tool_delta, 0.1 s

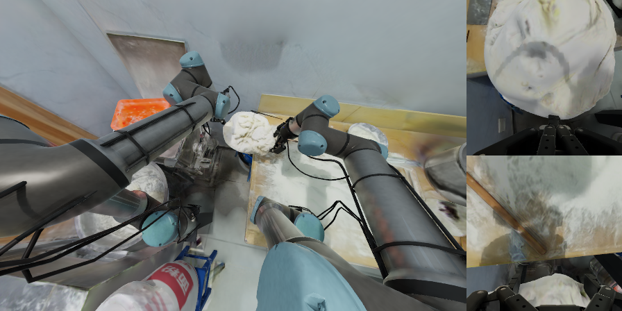R 196 609 325, -32 95 7, -25 -1 -97, 88. L -59 575 439, 29 95 -13, -36 -2 -93, 0. Camera 770, -1 92 39, 100 1 0

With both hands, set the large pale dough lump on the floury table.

R518503498502500502500 L527493512499503503500
